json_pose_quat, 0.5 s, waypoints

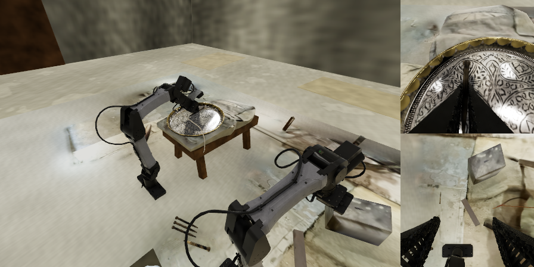R 272 -360 322, 49 -2 -87, -1 -100 2, 94. L 374 357 319, 72 1 -69, 0 -100 -1, 11. Camera -287 -409 847, 55 62 -56, 74 -67 0
{"right": {"position": [0.272, -0.360, 0.322], "rotation": [0.012, 0.967, -0.002, 0.256], "gripper": 0.094}, "left": {"position": [0.374, 0.357, 0.319], "rotation": [0.004, -0.919, 0.000, -0.394], "gripper": 0.011}}

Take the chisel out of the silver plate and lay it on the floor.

{"left": {"position": [0.356, 0.383, 0.387], "rotation": [0.009, -0.925, 0.013, -0.379], "gripper": 0.000}}
